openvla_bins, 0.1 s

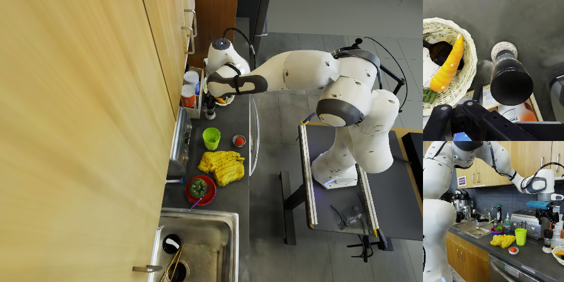R 5 -210 1140, -8 41 91, -46 79 -40, 86. Camera 1226, -1 -45 -89

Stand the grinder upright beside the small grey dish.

127 126 128 128 128 129 255
